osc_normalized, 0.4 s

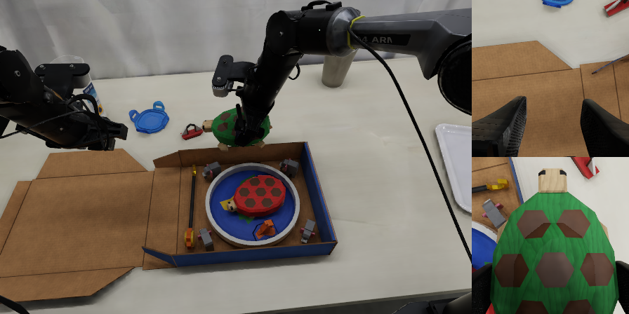R 386 -11 119, 13 30 -94, 97 -26 5, 92. L 317 259 164, 40 -6 -92, -17 -99 -1, 44. Camera -49 37 548, 63 -4 -78, -9 -100 -2

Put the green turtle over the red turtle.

[-0.348, -0.014, 0.009, -0.029, 0.038, 0.415, -0.71, 0.000, 0.000, 0.000, 0.000, 0.000, 0.000, 0.11]
